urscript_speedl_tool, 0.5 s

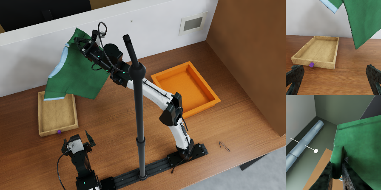R -271 632 680, -79 -25 56, 2 90 43, 11. L -329 1022 417, -39 11 91, 92 -4 39, 101. Camera 1187, 0 84 54, 100 0 0

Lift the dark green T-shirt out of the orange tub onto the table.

speedl(in_tool([0.013, -0.067, -0.109, 0.10, 0.22, -0.21]), a=5) # right
rq_move(255) # right
speedl(in_tool([0.000, 0.000, 0.000, 0.00, 0.00, 0.00]), a=5) # left
rq_move(0) # left
